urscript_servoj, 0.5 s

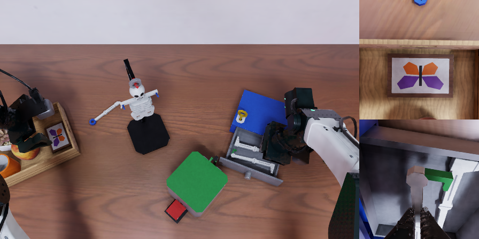R joints -3 107 68 -45 -14 101, 353 -233 43, 12 24 -96, -97 25 -6, 7. L joints 27 129 105 -68 26 91, 409 388 82, 18 -39 -90, -89 -45 1, 96. Camera 74 -4 803, 44 1 -90, 0 -100 -1
servoj([-0.0475, 1.8665, 1.1910, -0.7890, -0.2375, 1.7707]) # right
rq_move(236) # right
servoj([0.4713, 2.2483, 1.8318, -1.1947, 0.4600, 1.5965]) # left
rq_move(1) # left

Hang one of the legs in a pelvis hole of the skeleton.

servoj([-0.0463, 1.8154, 1.2321, -0.8610, -0.2341, 1.7709]) # right
rq_move(255) # right
rq_move(0) # left
